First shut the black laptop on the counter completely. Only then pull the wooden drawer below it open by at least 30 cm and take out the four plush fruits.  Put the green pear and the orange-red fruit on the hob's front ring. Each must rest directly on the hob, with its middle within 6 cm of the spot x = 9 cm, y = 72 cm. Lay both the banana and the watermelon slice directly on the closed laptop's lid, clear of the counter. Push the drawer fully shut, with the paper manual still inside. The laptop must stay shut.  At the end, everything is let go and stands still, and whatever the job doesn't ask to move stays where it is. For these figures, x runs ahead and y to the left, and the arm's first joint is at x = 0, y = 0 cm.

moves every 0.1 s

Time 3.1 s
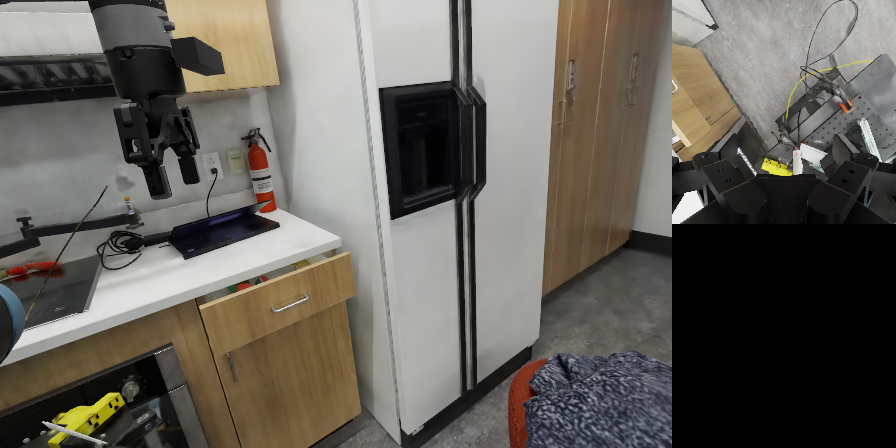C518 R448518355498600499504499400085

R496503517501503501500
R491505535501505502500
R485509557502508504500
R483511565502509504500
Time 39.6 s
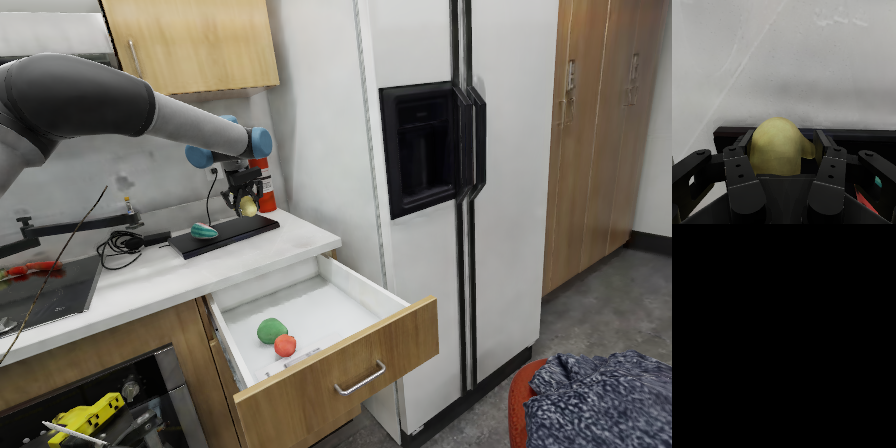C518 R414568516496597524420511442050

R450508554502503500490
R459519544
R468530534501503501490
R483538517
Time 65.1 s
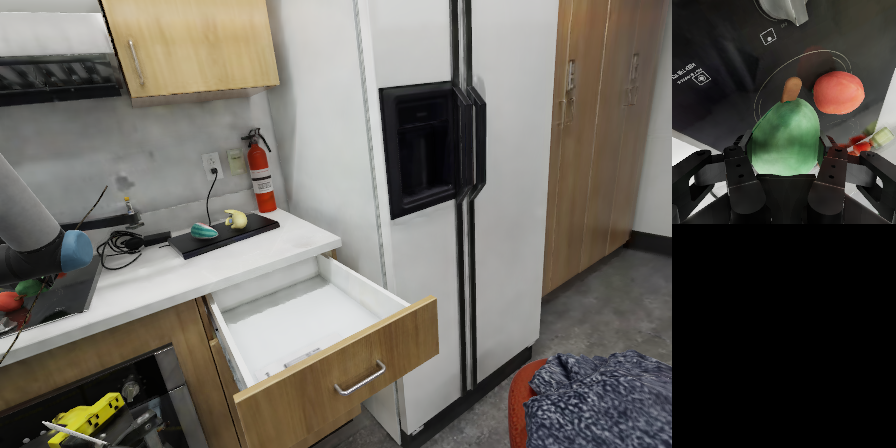C518 R294578438458574553410461483052

R488520514
R491517510
R491517510
R491516510
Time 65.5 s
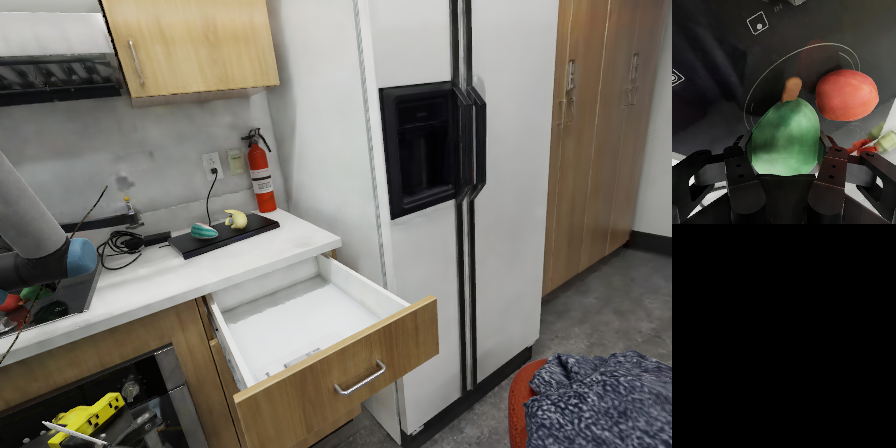C518 R290583442458574553410461483052

R492516509
R495512506
R498508502
R500504500
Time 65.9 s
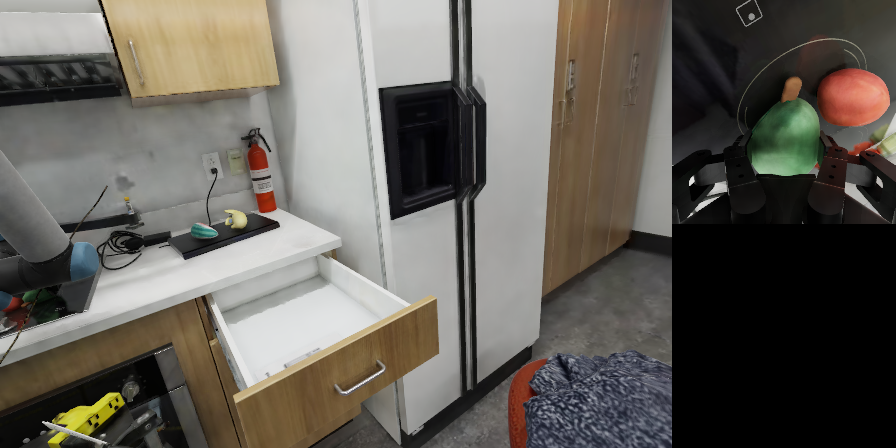C518 R288586444458574553410461483052

R501504499
R501504500
R501503500
hold
hold
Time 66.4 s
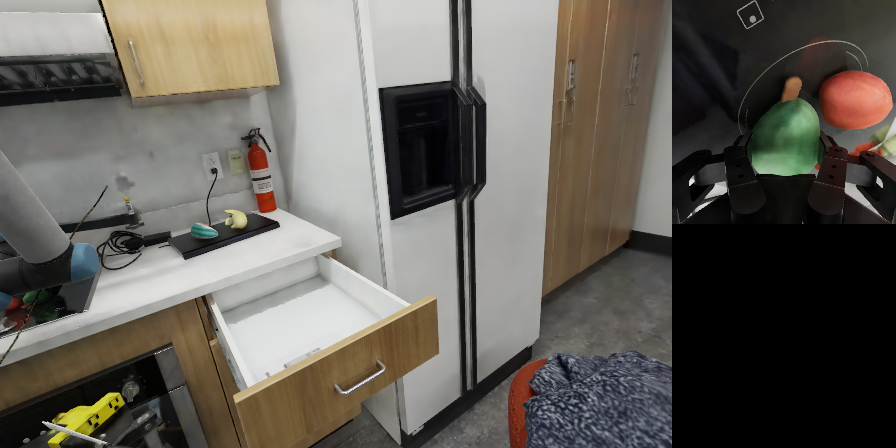C518 R288586444458574553409461483052

R501501499500500500529
R501501499500500500529
R501500499500500500529
R501500499500500500522
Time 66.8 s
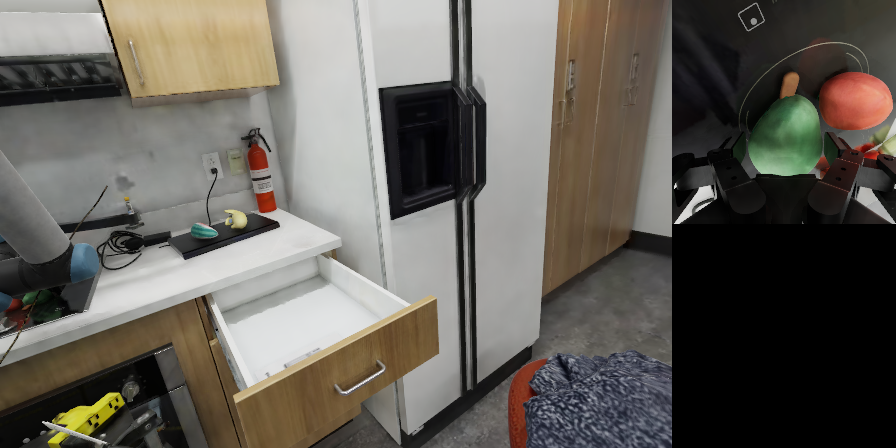C518 R288587444458574553409461483075

R508491492500500500511
R514482486
R519474482
R518474482
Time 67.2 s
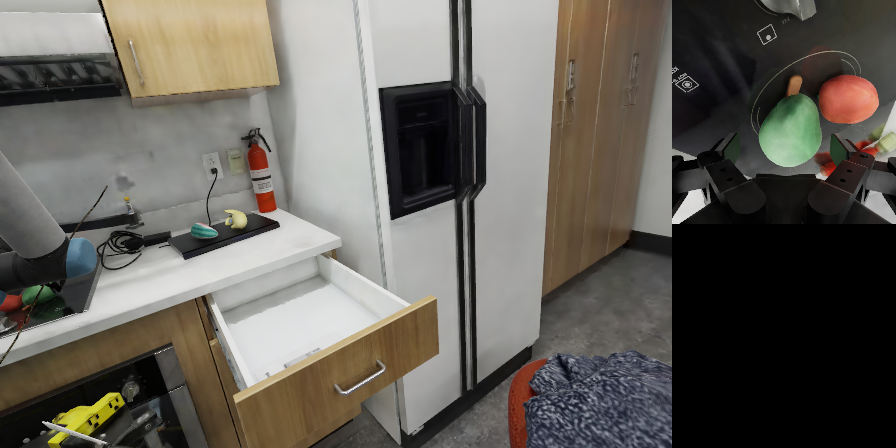C518 R293581439459574553409461483081

R512482488
R505491495
R500498500
R500498500
R500498500
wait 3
R508488489
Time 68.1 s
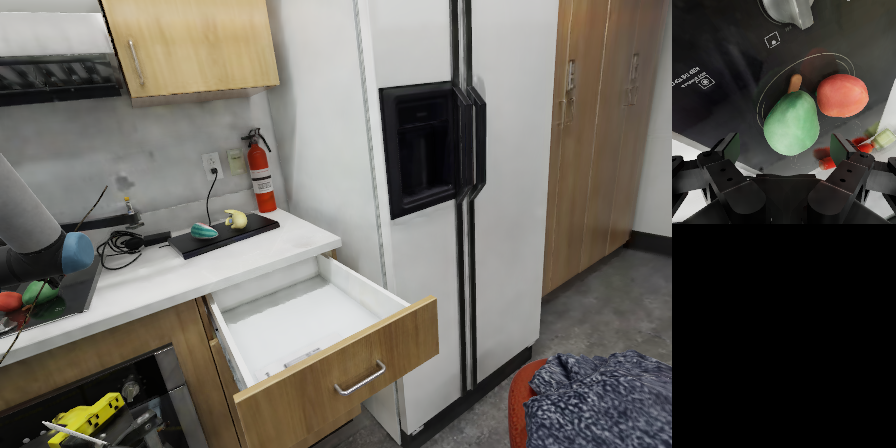C518 R296578436458574553409461483081

R517478478
R529466464
R534462458501500499500
R540460453502499498500
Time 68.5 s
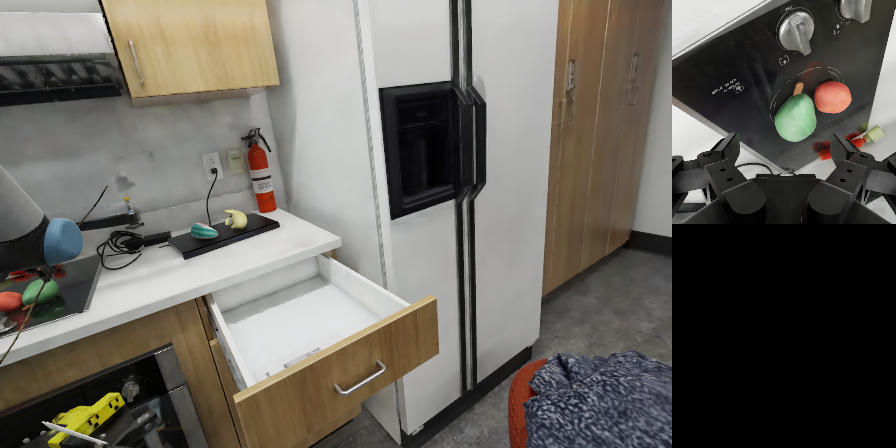C518 R306566423459574553409462483081

R541462454503498498500
R545466455503498498500
R547468456503498499500
R555474463504498498500
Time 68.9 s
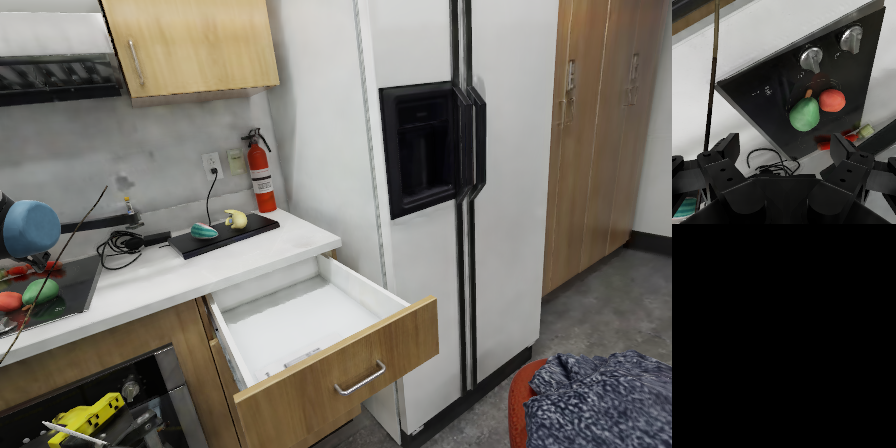C518 R323554407459573555409465479081

R561478470504497498500
R567489486505497497500
R570495495504497498500
R571505508504497498500
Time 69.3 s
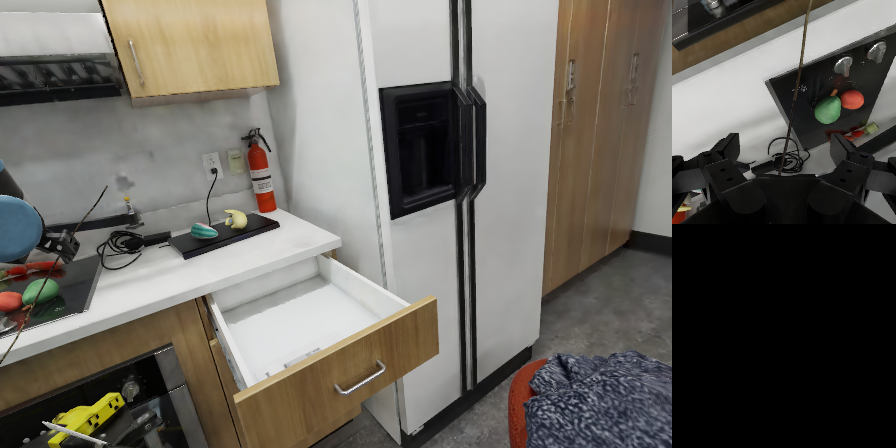C518 R348550402459571557409468474081

R570508514504497498500
R568514521504498497500
R567516523504498497500
R567518523503498498500
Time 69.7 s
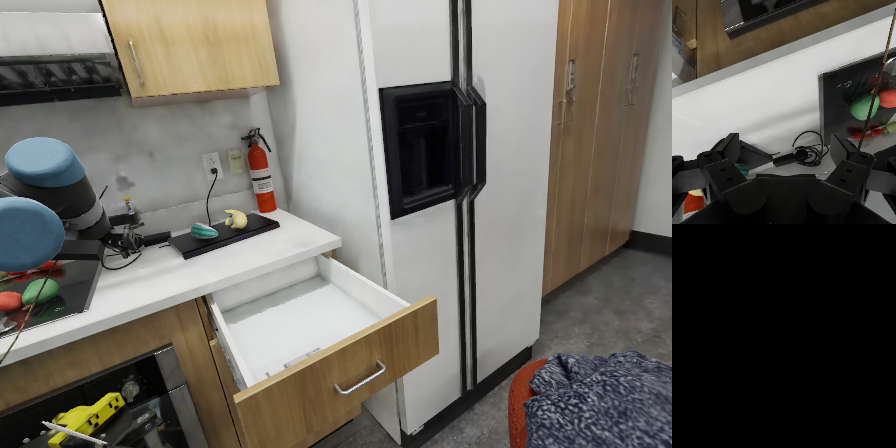C518 R372555410459569560409473469081

R568517521503497498500
R570517515504497498500
R571517510504497498500
R571518500504498498500
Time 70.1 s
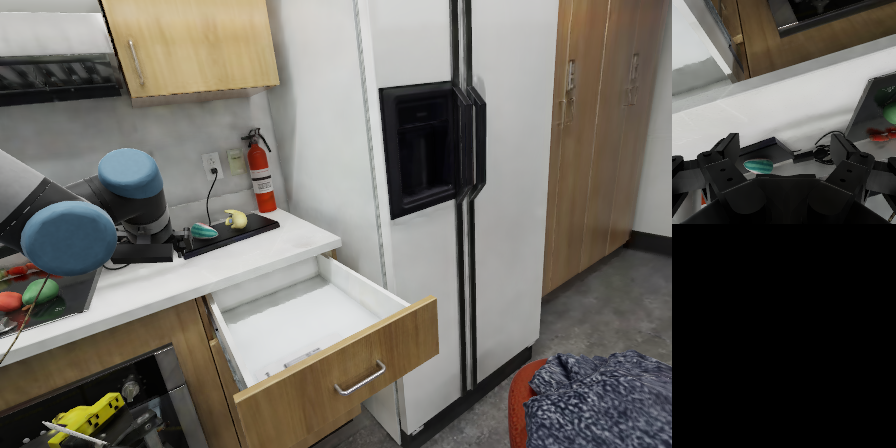C518 R398561415459567561409477465081

R571517495504498498500
R569517486504497497500
R569516481504497498500
R566515472504497498500
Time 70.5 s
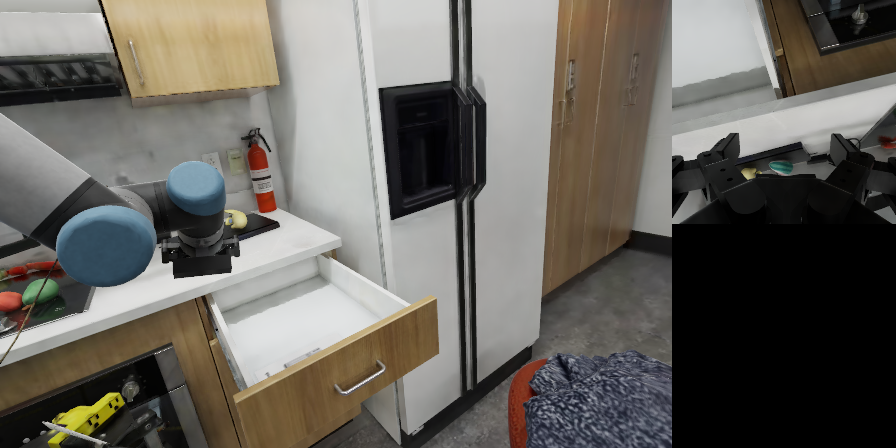C518 R423567409459566563410481461081

R564514468504498498500
R561514463504498497500
R561514461503498498500
R560514459503497498500
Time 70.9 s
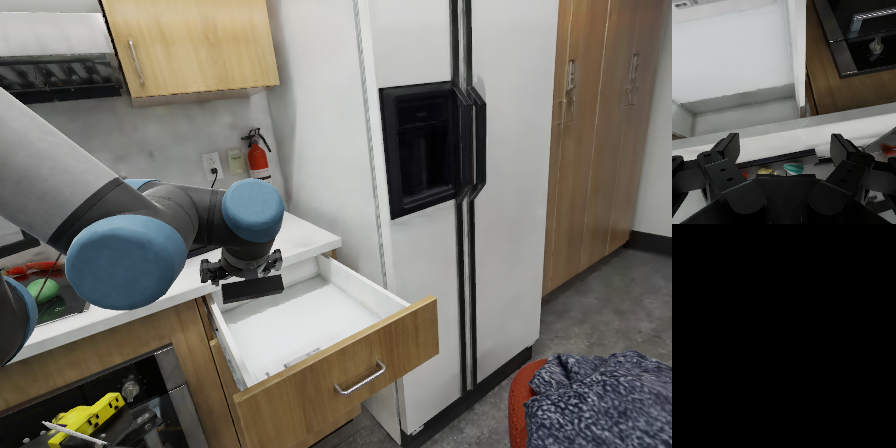C518 R445572396459563565411486458081

R559514459503497498500
R559515458504497498500
R559515458503498498500
R559518461503498498500
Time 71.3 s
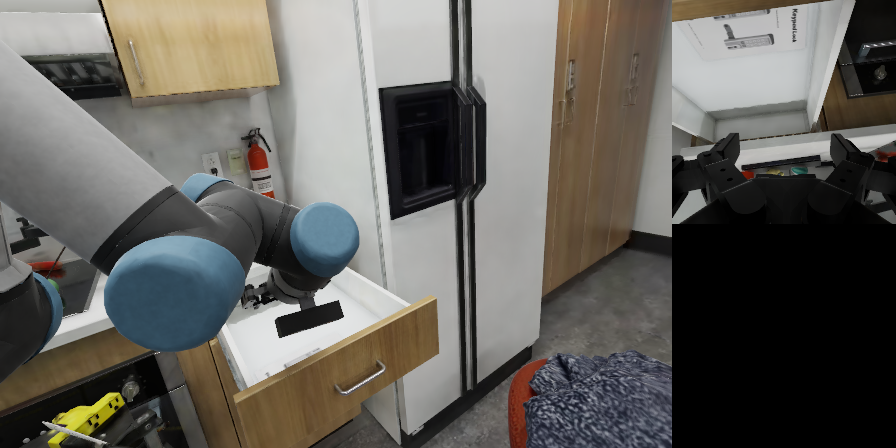C518 R467577381458562567412490454081

R560522463503498498500
R558531468504497498500
R557537472504497497500
R548549486504497497500
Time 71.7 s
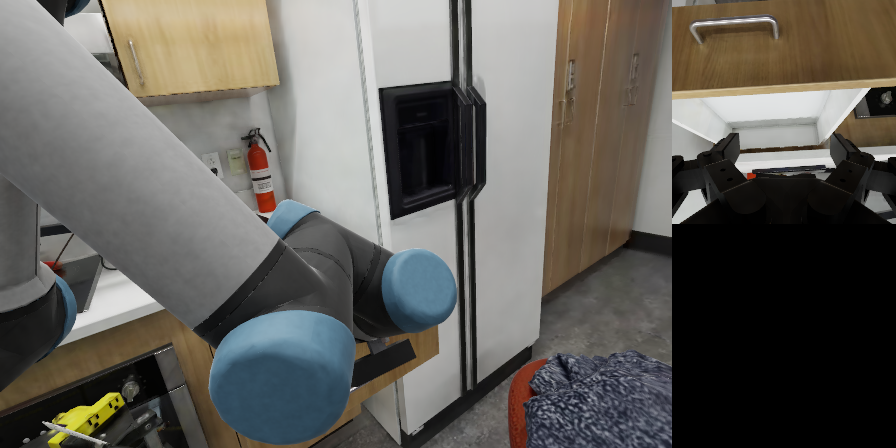C518 R488588371458560568413495451081

R541557498504497498500
R528561510503497499500
R522558514503497499500
R507547518
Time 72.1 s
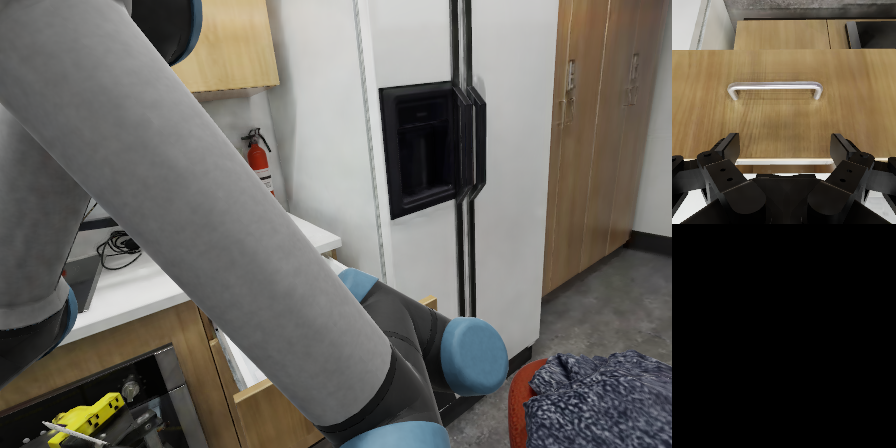C518 R498608373457558569415499448081

R499538520
R495521514
R497510507
R499502502
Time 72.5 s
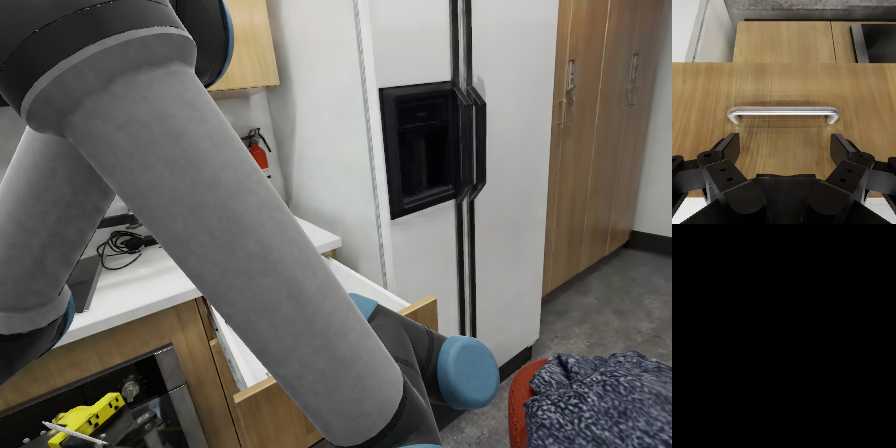C518 R497616377457557570415499448081

R499501502
R499501501
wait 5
R496501508
R491501516
R485500526
R482500529
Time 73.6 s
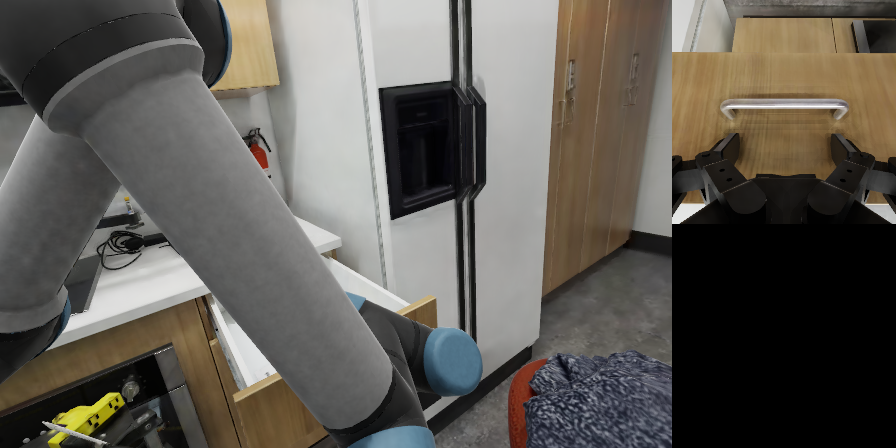C518 R495616382457558569415499448081

R500500500
R500500500
R513499479
R503500495
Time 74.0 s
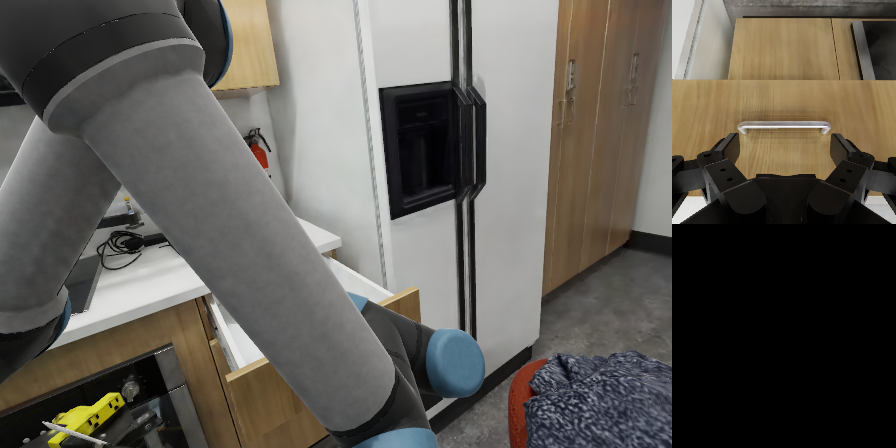C518 R495616381456557569415499447080

R502500496
hold
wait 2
R494499510
R488499521
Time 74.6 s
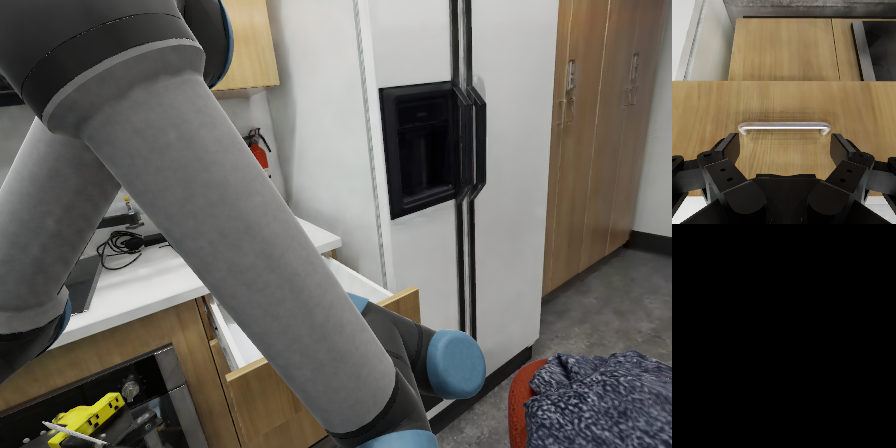C518 R494616383457557569415499447080

R483499528
R484499526501501499500
R490499516
R496498507
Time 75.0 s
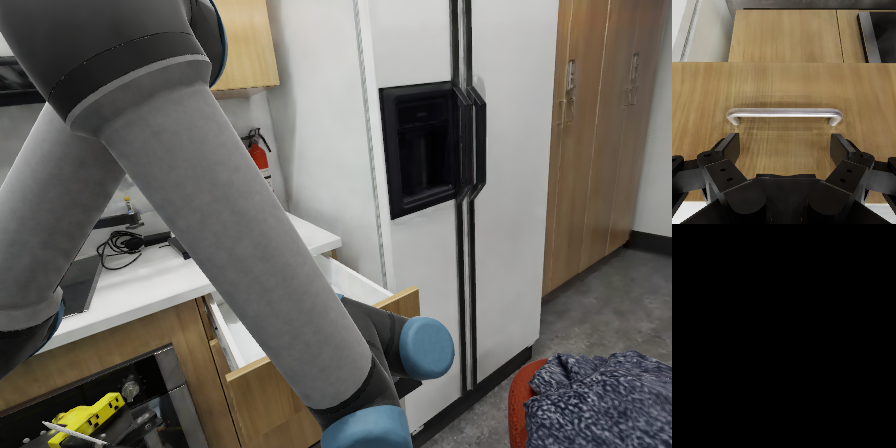C518 R490616390458557570414500448080

hold
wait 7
R498500504
R496499507
R494499509
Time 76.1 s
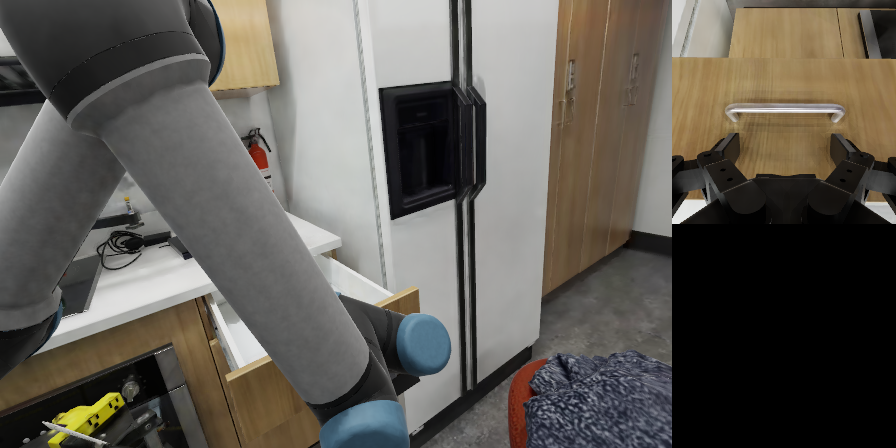C518 R489616392458557570414500448080

R494499509499499500500
R494499509
R495499510
R493499513
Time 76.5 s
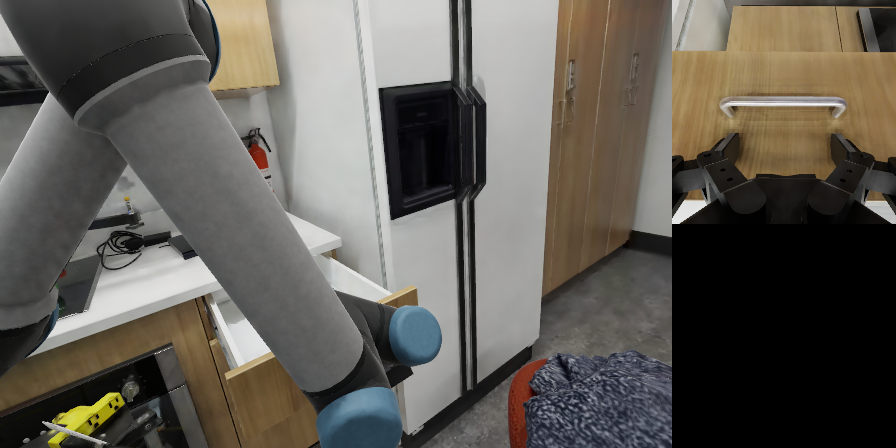C518 R486615395457558569415500448081

R491499517
R486500523
R484500527
R479501534
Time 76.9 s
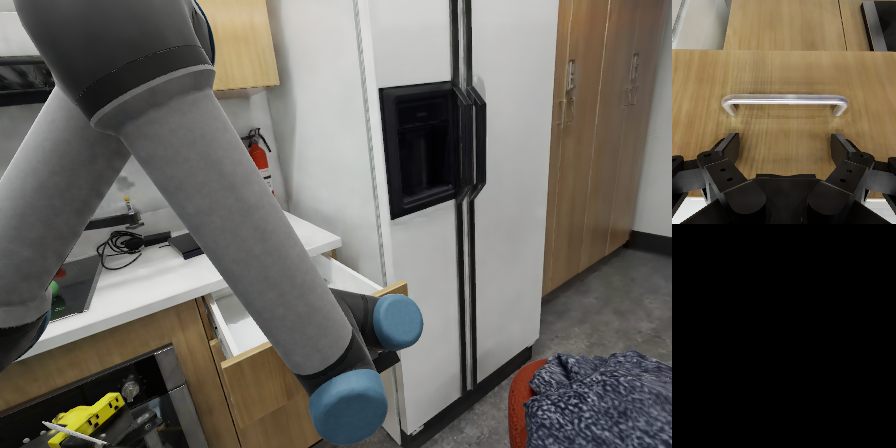C518 R482615403457558569415500448081

R477501538
R474502542
R473502543
R473502543
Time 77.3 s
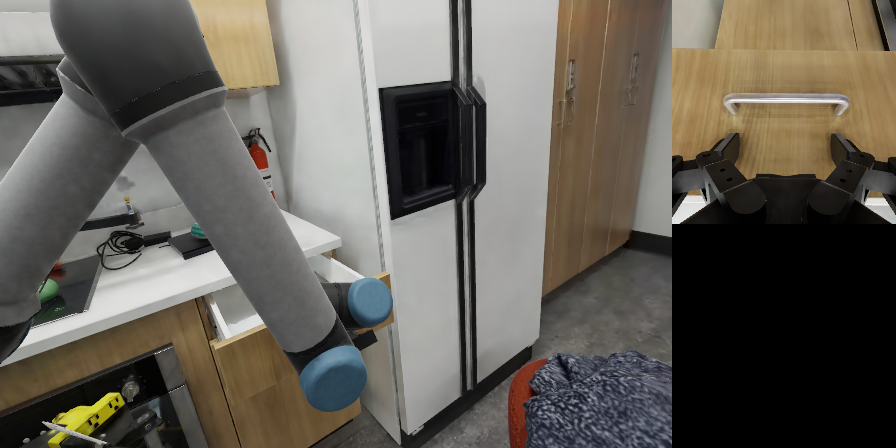C518 R473615418457558569415500448081

R472502543
R473502543
R473502544
R474502543
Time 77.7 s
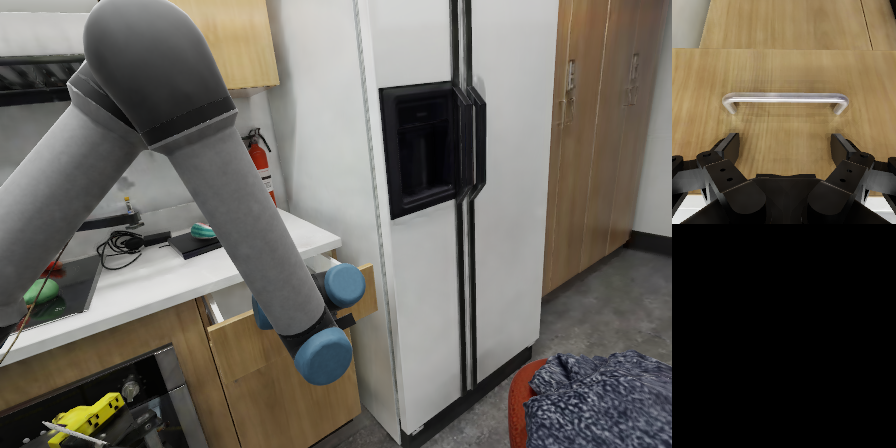C518 R463615434457558569415500448081

R474502543
R474503543
R473503544
R473503543
